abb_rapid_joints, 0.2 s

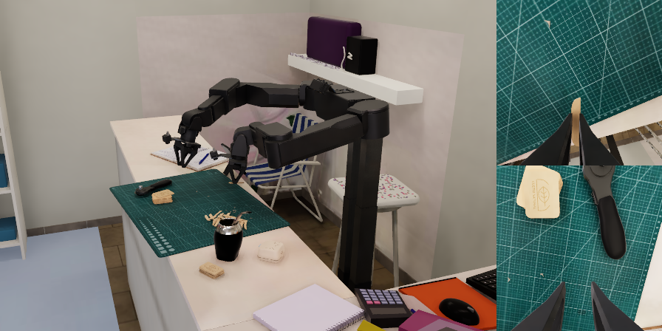R joints -89 30 96 -79 -94 -31 65, 588 -148 100, 29 9 -95, 31 -95 0, 27. L joints 82 -10 -95 102 92 71 -71, 416 -27 54, 13 -4 -99, -37 -93 -1, 7. Camera 982 1689 772, -32 -88 -34, -94 34 0
T_ROB_R: MoveAbsJ [-89.0,29.5,95.6,-78.6,-94.1,-30.8,65.2], vmax, fine, tool0;
T_ROB_R: g_MoveTo 26.7;
T_ROB_L: MoveAbsJ [82.3,-9.5,-94.6,101.7,92.0,71.0,-70.5], vmax, fine, tool0;
T_ROB_L: g_MoveTo 7.2;

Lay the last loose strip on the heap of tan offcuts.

T_ROB_R: g_MoveTo 27.9;
T_ROB_L: MoveAbsJ [82.7,-9.9,-93.7,102.2,92.5,71.0,-70.8], vmax, fine, tool0;
T_ROB_L: g_MoveTo 0.9;
